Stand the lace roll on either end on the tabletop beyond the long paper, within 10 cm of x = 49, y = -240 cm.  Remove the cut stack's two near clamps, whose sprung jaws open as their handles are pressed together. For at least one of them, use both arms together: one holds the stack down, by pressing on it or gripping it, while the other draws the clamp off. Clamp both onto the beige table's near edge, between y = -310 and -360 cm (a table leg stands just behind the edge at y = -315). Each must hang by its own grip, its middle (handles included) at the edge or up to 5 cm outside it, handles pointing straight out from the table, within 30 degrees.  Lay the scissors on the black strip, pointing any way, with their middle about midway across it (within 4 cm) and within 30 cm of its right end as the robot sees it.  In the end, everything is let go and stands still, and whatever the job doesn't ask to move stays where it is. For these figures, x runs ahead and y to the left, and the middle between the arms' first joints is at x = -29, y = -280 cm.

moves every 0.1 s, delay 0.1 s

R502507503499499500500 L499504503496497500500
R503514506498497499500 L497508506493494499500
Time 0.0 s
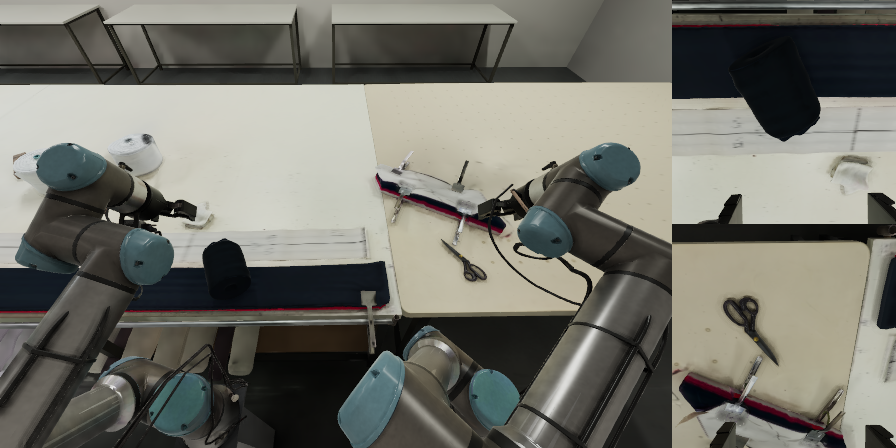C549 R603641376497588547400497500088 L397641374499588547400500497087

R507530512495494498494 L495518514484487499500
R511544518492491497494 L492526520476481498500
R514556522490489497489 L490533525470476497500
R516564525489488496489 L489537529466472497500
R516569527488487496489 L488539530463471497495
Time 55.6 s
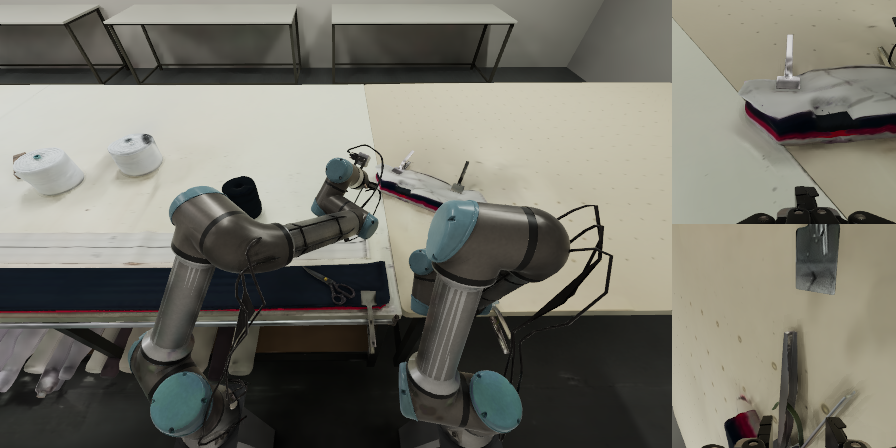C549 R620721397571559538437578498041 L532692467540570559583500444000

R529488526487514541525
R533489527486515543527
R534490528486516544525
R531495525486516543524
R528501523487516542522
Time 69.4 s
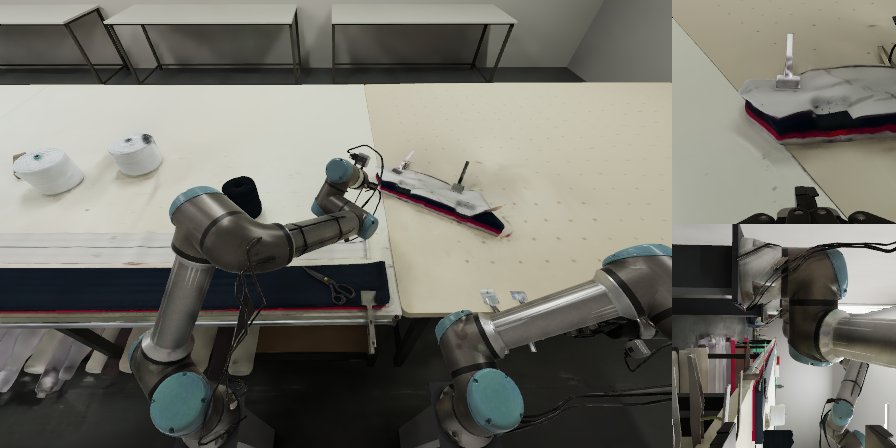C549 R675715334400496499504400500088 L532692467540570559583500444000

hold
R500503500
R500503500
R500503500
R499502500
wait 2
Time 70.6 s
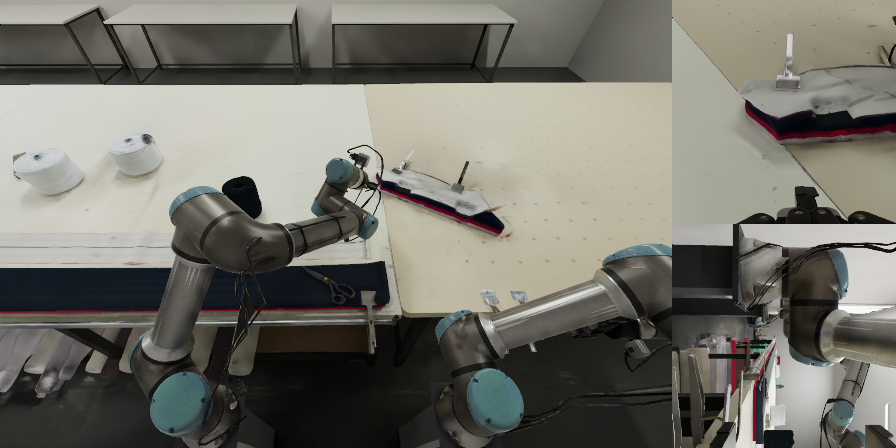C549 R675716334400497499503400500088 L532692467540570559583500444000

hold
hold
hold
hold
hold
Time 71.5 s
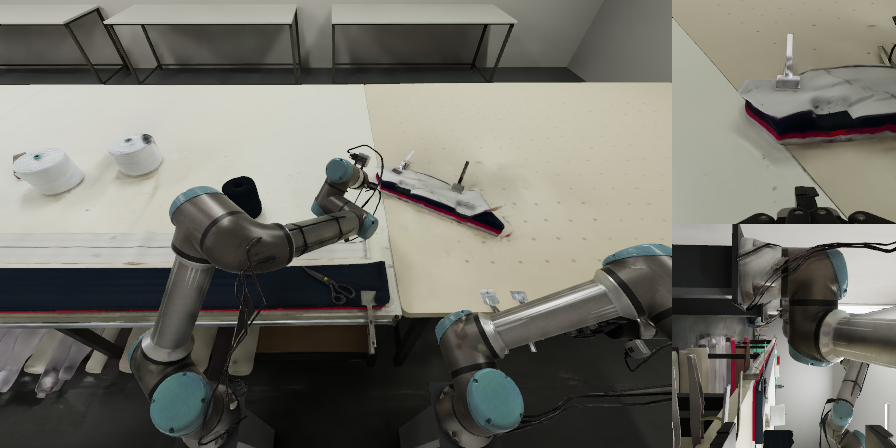C549 R675715334400496499504400500088 L532692467540570559583500444000

done
